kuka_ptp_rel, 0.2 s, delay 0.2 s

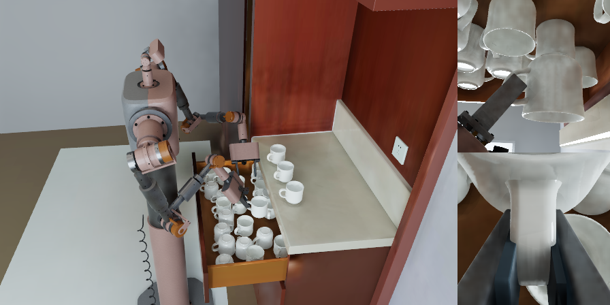R joints 106 -98 -125 -99 -26 94 51, 400 -148 164, 55 -19 -81, -35 -94 -2, 9. L joints -111 -87 138 -100 -44 76 -147, 424 5 221, -1 -68 -73, 100 2 -3, 78. Camera 111 -1554 1440, 12 82 -56, 99 -14 0

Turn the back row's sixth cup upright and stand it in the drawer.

R: PTP_REL {A1 1.25, A2 0.62, A3 -3.56, A4 2.35, A5 -1.11, A6 -0.18, A7 8.12}
R: GRIP(0.0)
L: PTP_REL {A1 0.07, A2 0.16, A3 -0.08, A4 -0.09, A5 -0.08, A6 0.00, A7 0.08}
